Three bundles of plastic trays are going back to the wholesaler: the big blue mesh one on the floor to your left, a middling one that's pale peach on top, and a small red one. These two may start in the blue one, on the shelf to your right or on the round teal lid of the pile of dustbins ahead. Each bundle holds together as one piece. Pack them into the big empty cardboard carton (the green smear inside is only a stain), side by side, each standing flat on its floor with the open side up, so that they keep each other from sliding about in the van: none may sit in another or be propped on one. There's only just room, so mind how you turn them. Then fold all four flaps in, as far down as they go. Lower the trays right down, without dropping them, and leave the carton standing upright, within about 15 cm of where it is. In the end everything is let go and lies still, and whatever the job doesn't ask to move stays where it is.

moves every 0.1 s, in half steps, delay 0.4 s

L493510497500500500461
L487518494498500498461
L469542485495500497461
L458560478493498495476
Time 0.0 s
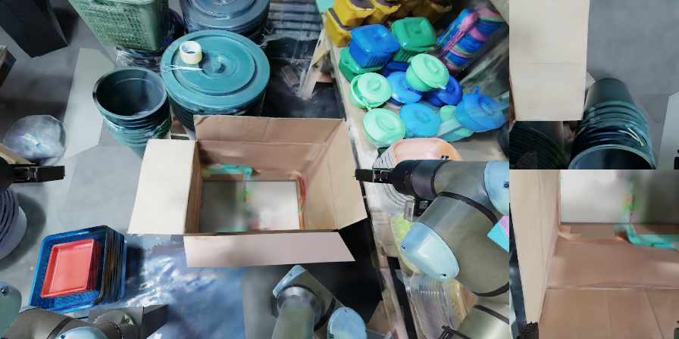C564 R590634315495588547400498493088 L398634304497588547400499495088

L438592469489498494491
L425606463487498494500
L414622457485498492500
L414624457485498492500
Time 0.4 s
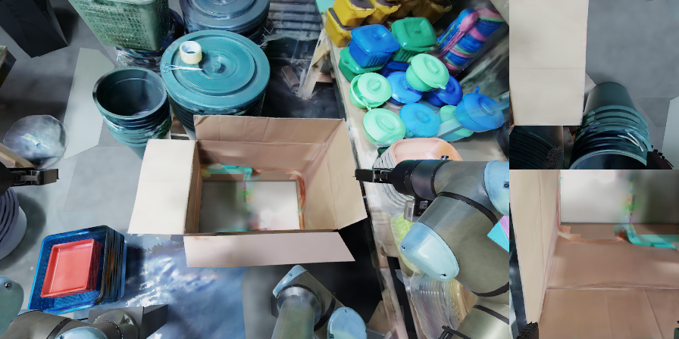C564 R590634315495588547400498493088 L393640302499589545400501495048

L414626457484498490500
L412626457487498492500
L412626455487498492500
L414626455487498492500
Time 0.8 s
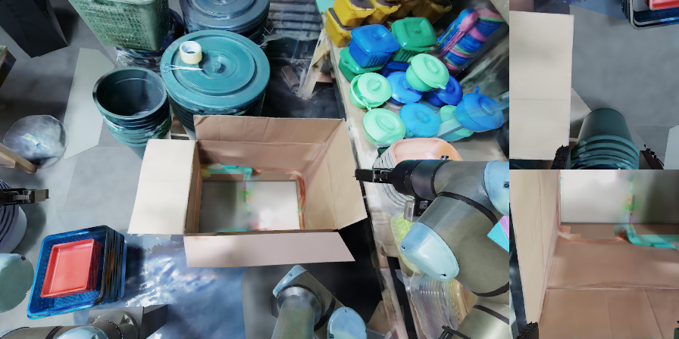C564 R590634315495588547400498493088 L379660295502593537400505494048

L414624455484498490500
L414626455484498490500
L414626455485498492500
L414626455487498492500
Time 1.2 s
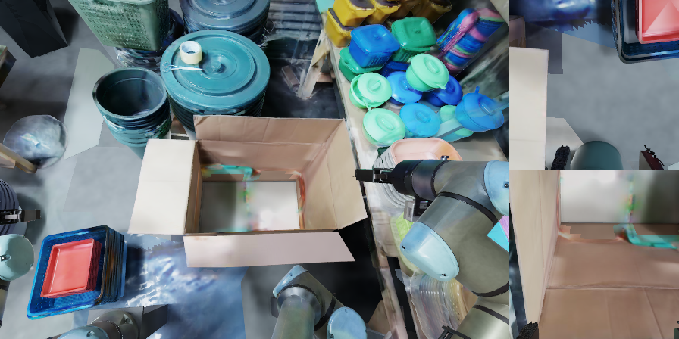C564 R590634315495588547400498493088 L364683287507596529401509492048

L414626455487498492500
L414626455486498490500
L416626459485498492500
L419628460487498492500
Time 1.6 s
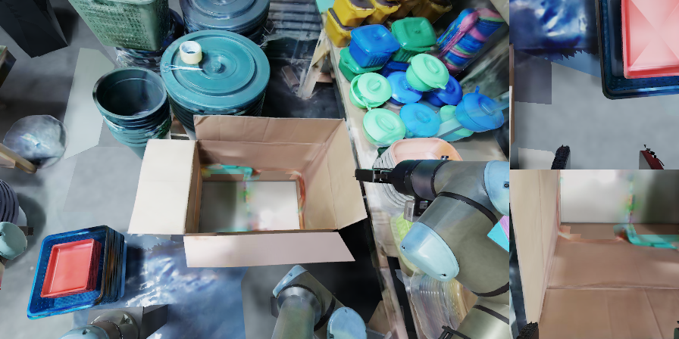C564 R590634315495588547400498493088 L350703281511597521401513490048

L425634463487498492500
L428636465489498492500
L434640468489498494500
L436642470489498494500
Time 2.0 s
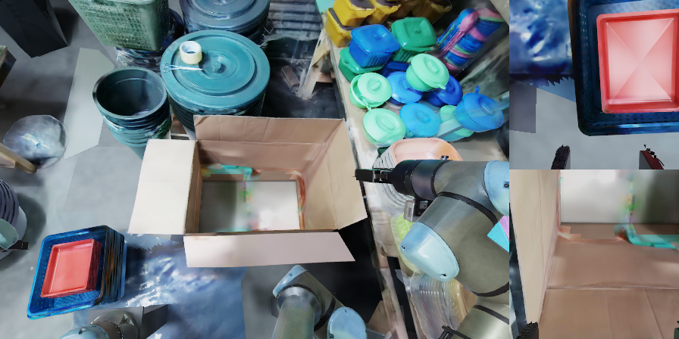C564 R590634315495588547400498493088 L333729272517598511402518488048

L445646474489498494500
L448648478491500493500
L459646482493500495500
L463642484493500497500
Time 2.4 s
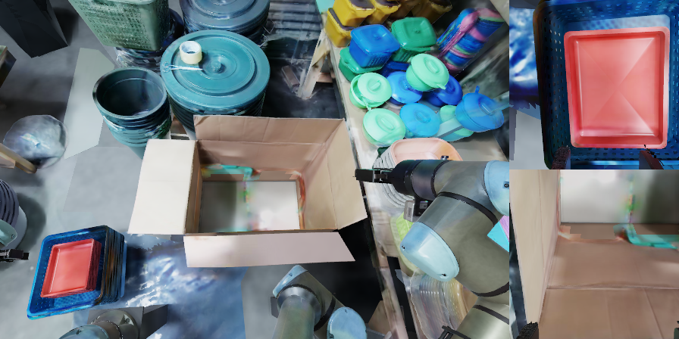C564 R590634315495588547400498493088 L321754266521598504403521485048

L474616490493498497500
L480594491
L487568496
L491558495
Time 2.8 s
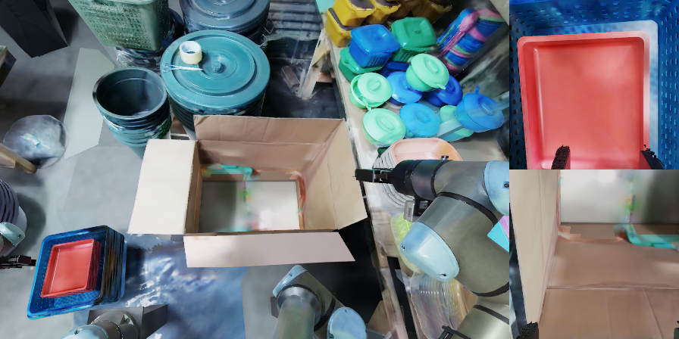C564 R590634315495588547400498493088 L313780263524597499404524484048

L495532497
L497514496
hold
hold
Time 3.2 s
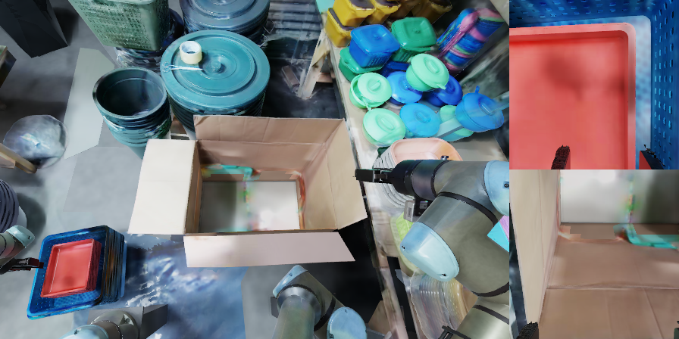C564 R590634315495588547400498493088 L310793262525597497405524483048

L495514497
L493526495498498498500
L489562492
L488586488498494498500
L498596488
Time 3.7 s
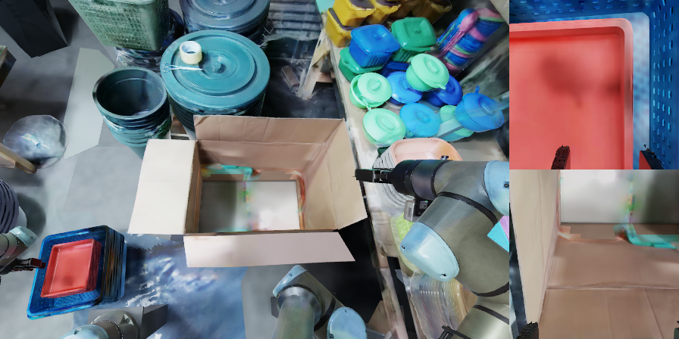C564 R590634315495588547400498493088 L310796262525597497405524483048

L509586493
L514560496
L510542498
L506518501500500500460
